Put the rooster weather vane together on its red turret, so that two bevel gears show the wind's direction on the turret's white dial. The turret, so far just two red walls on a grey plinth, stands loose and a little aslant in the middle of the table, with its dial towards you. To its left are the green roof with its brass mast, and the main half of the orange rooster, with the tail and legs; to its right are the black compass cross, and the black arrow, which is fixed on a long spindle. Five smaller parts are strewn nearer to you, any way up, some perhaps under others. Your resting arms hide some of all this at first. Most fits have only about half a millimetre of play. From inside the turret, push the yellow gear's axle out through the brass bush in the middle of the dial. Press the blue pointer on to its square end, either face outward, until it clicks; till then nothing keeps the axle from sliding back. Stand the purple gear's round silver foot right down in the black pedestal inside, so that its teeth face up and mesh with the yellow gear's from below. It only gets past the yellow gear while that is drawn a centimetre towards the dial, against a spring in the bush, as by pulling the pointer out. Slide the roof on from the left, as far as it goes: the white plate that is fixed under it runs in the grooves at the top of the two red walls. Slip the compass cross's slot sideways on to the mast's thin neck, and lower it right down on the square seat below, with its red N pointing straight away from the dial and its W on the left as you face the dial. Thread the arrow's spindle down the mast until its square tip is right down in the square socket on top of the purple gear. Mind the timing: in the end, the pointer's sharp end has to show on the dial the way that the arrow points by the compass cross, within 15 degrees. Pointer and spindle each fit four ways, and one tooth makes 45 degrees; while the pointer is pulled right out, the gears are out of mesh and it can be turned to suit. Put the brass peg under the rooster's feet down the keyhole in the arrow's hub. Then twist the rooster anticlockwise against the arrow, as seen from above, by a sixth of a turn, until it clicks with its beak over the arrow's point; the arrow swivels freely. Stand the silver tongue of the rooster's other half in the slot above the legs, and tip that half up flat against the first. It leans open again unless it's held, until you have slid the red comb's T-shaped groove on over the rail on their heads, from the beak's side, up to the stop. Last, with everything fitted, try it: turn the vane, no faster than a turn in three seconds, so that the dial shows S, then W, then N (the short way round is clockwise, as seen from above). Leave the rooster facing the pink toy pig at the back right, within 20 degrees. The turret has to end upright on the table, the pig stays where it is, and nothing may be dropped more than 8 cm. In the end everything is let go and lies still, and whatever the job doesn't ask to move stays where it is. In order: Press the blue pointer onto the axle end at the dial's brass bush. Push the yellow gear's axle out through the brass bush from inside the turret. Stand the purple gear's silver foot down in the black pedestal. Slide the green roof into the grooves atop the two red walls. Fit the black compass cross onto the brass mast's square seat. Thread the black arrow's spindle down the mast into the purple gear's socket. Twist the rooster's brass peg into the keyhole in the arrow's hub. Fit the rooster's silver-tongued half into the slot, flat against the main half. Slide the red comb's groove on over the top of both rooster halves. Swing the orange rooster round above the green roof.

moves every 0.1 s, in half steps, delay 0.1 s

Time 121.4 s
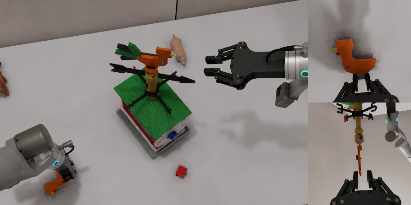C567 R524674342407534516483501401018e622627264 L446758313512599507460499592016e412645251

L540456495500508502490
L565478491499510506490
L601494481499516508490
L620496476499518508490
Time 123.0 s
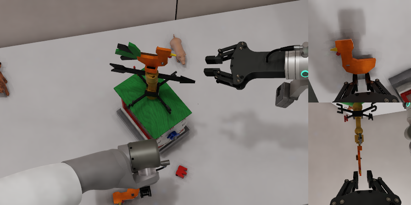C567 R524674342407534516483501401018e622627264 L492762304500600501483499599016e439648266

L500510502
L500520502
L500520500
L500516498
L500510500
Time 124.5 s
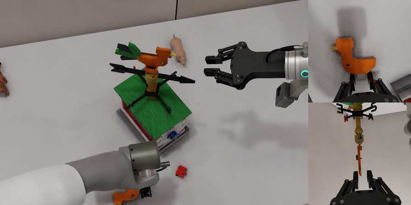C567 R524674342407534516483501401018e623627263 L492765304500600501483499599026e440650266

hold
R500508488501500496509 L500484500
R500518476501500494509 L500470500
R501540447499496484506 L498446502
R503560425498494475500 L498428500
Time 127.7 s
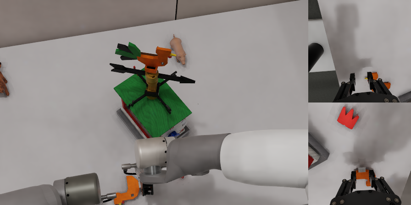C567 R492761304488599499517501401027e560646285 L464752285500600502483499599026e411636250

R495528493
R498516498500502500473
R498506498500500500473
R500500500500500500485
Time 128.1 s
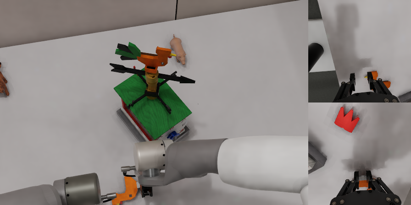C567 R492764304488599499516501401015e560649284 L464752285500600502483499599026e411636250

R500500500500500500485
R500500500500500500485
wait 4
R500486500
R500472500
R500444502495502507490
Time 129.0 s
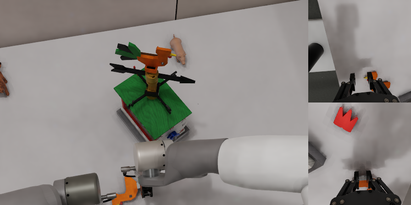C567 R492761303489599499516501401015e562647285 L464752285500600502483499599026e411636250

R502426500489506514490
R506428503481514529490
R508438499470520541490
R516444499465526547490
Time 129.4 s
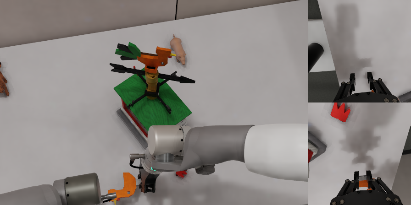C567 R493748302469594486508488401015e575644285 L464752285500600502483499599026e411636250

R515446497461528550490
R517448495459526550490
R519450497461526550490
R518450499461528550490e578550463
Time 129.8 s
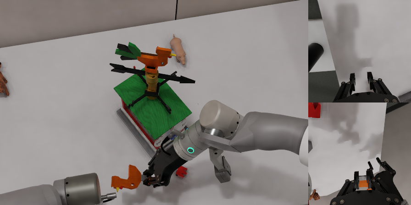C567 R495734301430564470500458409015e597650280 L464752285500600502483499599026e411636250

R521450498461528550490
R519450497461528550490 L504496503499498494540
R519452497459526548490 L507490505498494486540
R519456497462524544490 L514478515495486469533
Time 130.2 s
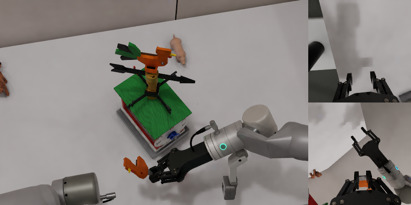C567 R497723300409530472503436423015e606658274 L465752284505600500482500598058e409636247

R518460499466524543490 L519466520493480456514
R513474498476516530490 L519458528493476450505e451518443
R509490495485510518490 L524456527492474444500e457528446
R504492501495504507490 L524456527492472442500
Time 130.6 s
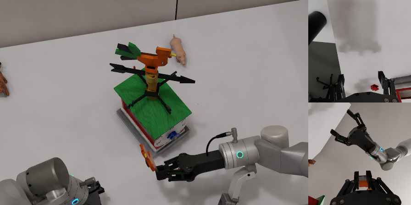C567 R500717300402503480510424435015e610665269 L472743288542591497470517594072e401639239

L522456526490472441500
L522456526490472441500
L520460526490472443500
L520460524490474443500
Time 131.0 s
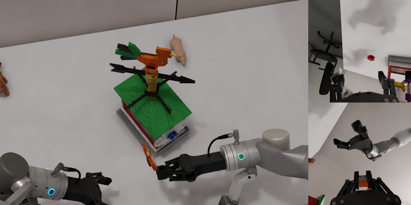C567 R500717300402503481510424436015e611665268 L478732293580560504465541584072e397647231

L520460524490474441500
L521462522490474441500
L521464520490474443500
L525464521490474443500
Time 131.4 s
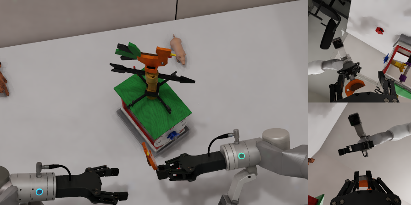C567 R500717300402503481511424436015e611666268 L483721298596521519472561574072e398656229

L525462521488474443500
Re503508494 L524466516489478447500
Re503508494 L522470514492480452500
L516482511494486466500
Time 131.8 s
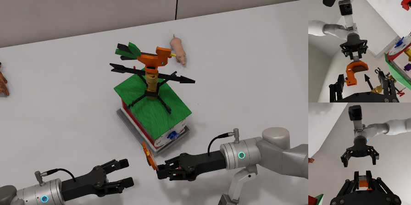C567 R500716300402503480511424435015e611666268 L488714302593487534487574566072e400665229

L511490506495492481500
L505494505499496492500
Le501512492
Le501510492
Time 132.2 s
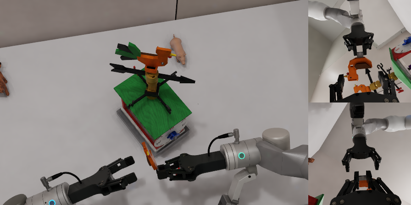C567 R500716300402503481511424435015e611666268 L489712302592482536490575565072e402669228

L497500504
hold
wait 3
L511498506500498500500
L524492512
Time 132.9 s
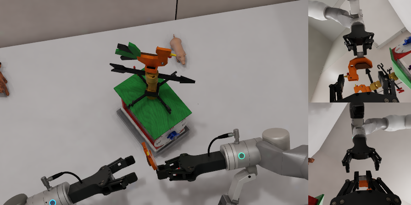C567 R500717300402503480511424435015e611666267 L489713303591482537488576564072e402670228

L536486512500498498500
L536484512
L533488510
L530488511
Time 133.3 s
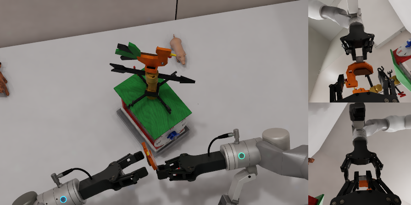C567 R500717300402503480511424435015e611666267 L495711306591482538488576564072e403671230

L519492507500500498474
L508492501500500498474
L502496500500500498484
L502498500500500500485
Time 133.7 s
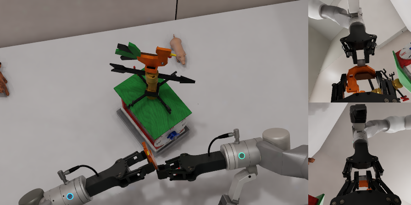C567 R500717300402503481510424435015e611666267 L497711307591482538488576564061e404671231

L502498500500500500485
L502496500500500500485
hold
hold
hold
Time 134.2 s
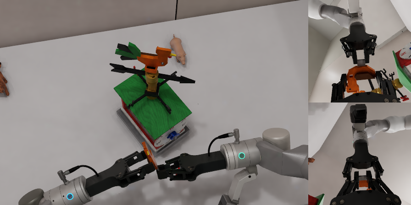C567 R500717300402503481510424435015e611666267 L497710307591482538488576564061e404671231

hold
R500500500500500500514
R500500500500500500512
R500500500500500500510
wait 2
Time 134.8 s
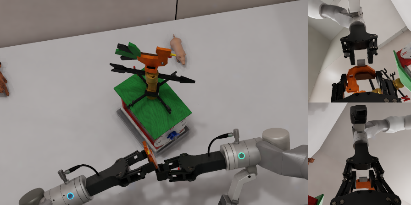C567 R500716300402503480511424435026e611666267 L498710307591482538488576564061e404671231

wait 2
R512500502
R523500506
R543502510
R558502514
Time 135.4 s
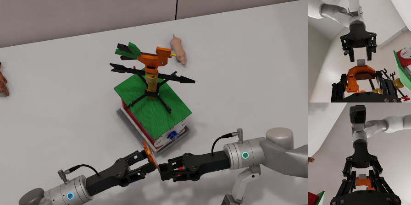C567 R504716300402502480511424436026e613666267 L498710307591482538488576564061e404671231

R550502515
R534500512
R515498505 L501494506504494503490
R505500505 L500486514507488507490
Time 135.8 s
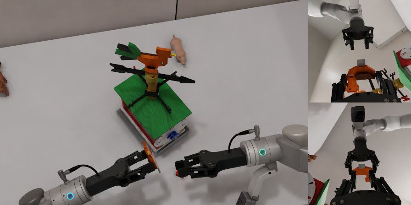C567 R512716302402503481511424436026e615664265 L498710307590482540486575564061e403670230

L497460528515472517490
L496440544524458525490
L500422549528452527490
L499418551529450530490
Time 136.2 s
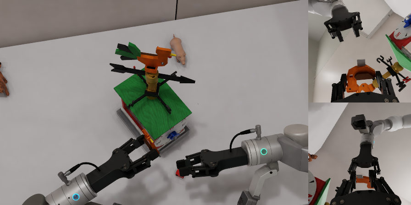C567 R512716302402503481511424435026e615664265 L497700318575492565450557565061e400665228

L500416547531450530490
L502418549529448530490
L506422546527452529490
Re503508492 L508446526518472515490
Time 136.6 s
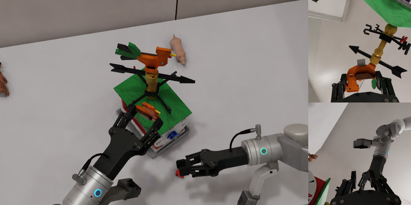C567 R512716302402503481511424435026e615665265 L496687327551491586420532551061e400661231

Re503508492 L505446529519470518490e525508533
L496438546525454529490
L506420548528452527490
L508442546523464520490
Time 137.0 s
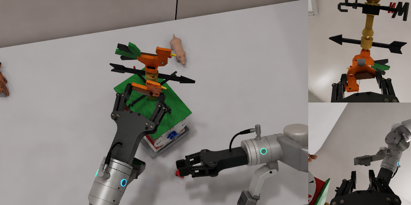C567 R512716302402503480511424436026e615665265 L495676335526484595404509528061e407663240

L508460546518474515490
L503488541509484508490
L508500536e523520510
L502504521e508518499
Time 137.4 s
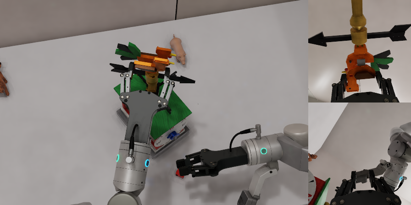C567 R512716302402503481511424435026e615665265 L497673343517478596402501517061e415665248

L497502506
hold
L498496502
L498494502
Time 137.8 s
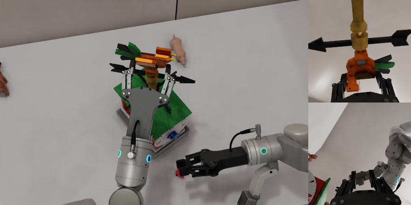C567 R512716302402503481511424435026e615665264 L497673344516478596401501517061e416666248

L498494502
hold
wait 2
R502504500492504501511
R502506500486506500511
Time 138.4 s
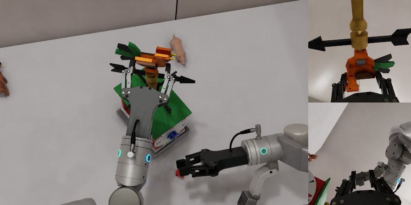C567 R512717303402502482509422438033e616666264 L497673344516478596401501517061e416666248

R504516501469512501507
R506522503455518502500
R508532501445522501500
R508534501441524500500
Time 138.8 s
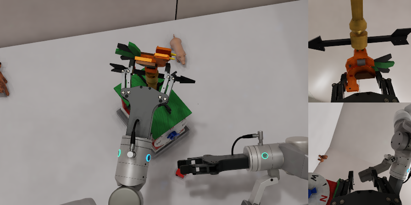C567 R513721305400498497503406467037e617668261 L497673344516478596401501517061e416666248

R508534499439524499500
R510534500439524501500
R510532500439524501500
R508534499439524501500
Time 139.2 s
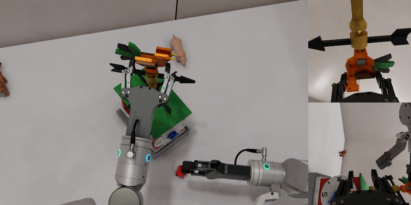C567 R515728306401500515501400507037e620670256 L497673344516478596401501517061e416666248

R506532499441524502500e517510471
R506532499439524501500e519506471
R508530499439524501500
R508532499441524502500
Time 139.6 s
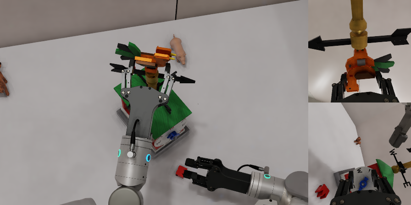C567 R518735308406512533508416554037e624671251 L497673344516478596401501517061e416666248

R508532499441524502500
R507534497439522499500
R506532499441524500500
R506528501441524500500
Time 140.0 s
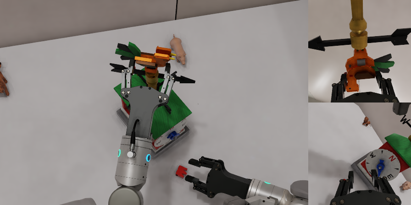C567 R520742309412527540520444580037e626669250 L497673344516478596401501517061e416666248

R506528501441524502500
R505526505443524502500
R505526505447522501500
R503520505451520500500e501504496
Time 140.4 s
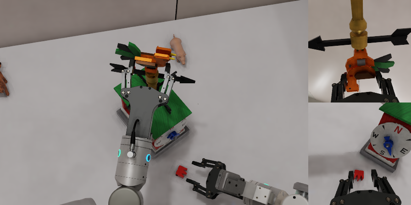C567 R522750309420544540536483592037e627668249 L497673344516478596401501517061e416666248

R501512504467514500500e501506494
R500506502481508503500
R500506498490502500500
hold
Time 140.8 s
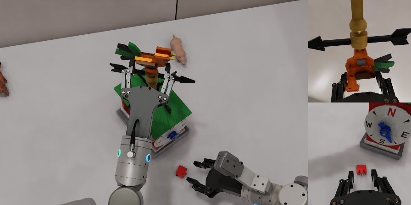C567 R522752309422551537542499591037e627669249 L497673344516478596401501517061e416666248

hold
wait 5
R498510500
R498520502
R496540499500502500500
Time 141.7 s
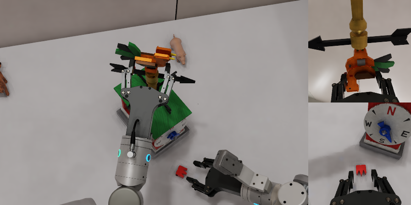C567 R522753310422551537543499591037e625670249 L497673344516478596401501517061e416666248

R494556499
R488550500
R485534503
R483522505
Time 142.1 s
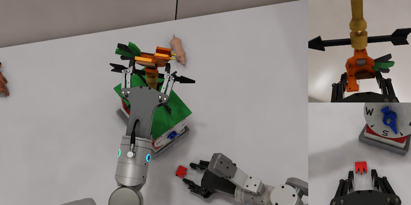C567 R520762311423551538543499590037e621675251 L497673344516478596401501517061e416666248

R483518505
R490510500500500500473
R498504498500500500473
R502504498500500498482
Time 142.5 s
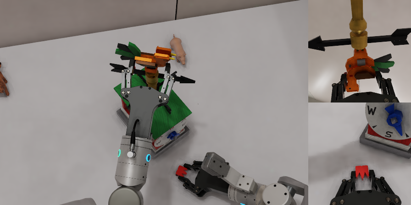C567 R517763312422551538543499590025e619677252 L497673344516478596401501517061e416666248

R502504498500500498485
R502504498500500500485
R502504498500500500485
R503504496
R503504496
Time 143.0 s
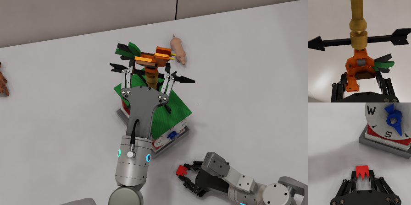C567 R518763312423551538543499590025e620676252 L497673344516478596401501517061e416666248

R503502496
R501502496
R500502498
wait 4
R500488498
R500472498
R510446500
R516422503
R551428497
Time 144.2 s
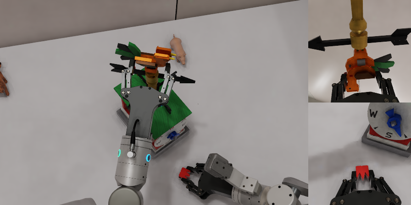C567 R520756310423552537543500590025e625671249 L497673344516478596401501517061e416666248

R579440488
R575448487506498501490
R555446485508494501490
R505430495513482504490
